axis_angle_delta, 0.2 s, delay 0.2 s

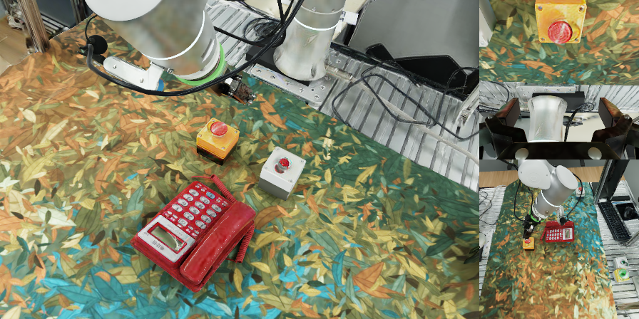R 391 -47 203, -57 0 -82, 1 -100 -1, 85. Camera 923 211 777, -56 -20 -80, -48 87 11

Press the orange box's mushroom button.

position: 0.1 0.0 0.2; rotation: -0.79 -0.59 -0.17 0.1; gripper: 9.7
